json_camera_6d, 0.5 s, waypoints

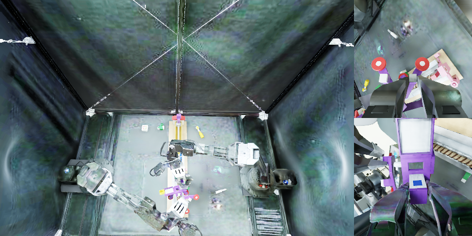R 22 317 965, 17 93 33, -19 -30 94, 22. L 30 419 926, 43 18 88, -54 84 9, 12. Camera 1216, 2 -45 -89
{"right": {"position": [0.022, 0.317, 0.965], "rotation": [-0.969, 0.216, -0.123, -0.185, -0.300, 0.936], "gripper": 0.022}, "left": {"position": [0.030, 0.419, 0.926], "rotation": [0.722, 0.519, -0.458, -0.540, 0.836, 0.095], "gripper": 0.012}}

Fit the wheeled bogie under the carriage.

{"right": {"position": [0.022, 0.317, 0.965], "rotation": [-0.969, 0.213, -0.121, -0.183, -0.299, 0.936], "gripper": 0.000}, "left": {"position": [0.022, 0.413, 0.913], "rotation": [0.709, 0.546, -0.447, -0.555, 0.822, 0.123], "gripper": 0.000}}
